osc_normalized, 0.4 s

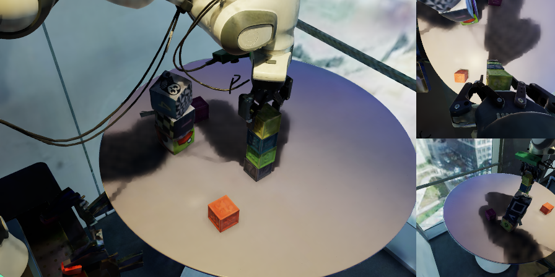R 652 -109 187, 0 0 -100, 100 0 0, 75. Camera 128 -609 807, 42 59 -69, 81 -59 0

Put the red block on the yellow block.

[-0.017, -0.008, 0.203, 0.000, -0.007, -0.002, -1.00]
